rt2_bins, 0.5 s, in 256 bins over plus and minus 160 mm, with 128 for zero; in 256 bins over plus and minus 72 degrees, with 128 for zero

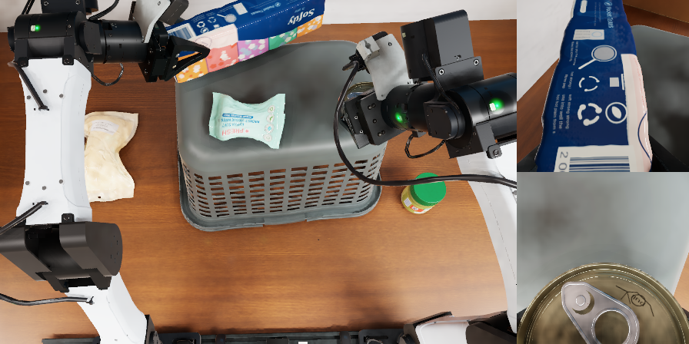R 344 -126 326, 48 28 -83, 47 -88 -2, 74. L 450 125 352, 34 -82 -46, -91 -42 8, 47. Camera 24 34 895, 36 0 -93, -2 -100 -1

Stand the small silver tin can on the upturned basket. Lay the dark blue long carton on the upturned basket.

0 133 157 119 128 127 134 88 119 98 120 127 128 112 160
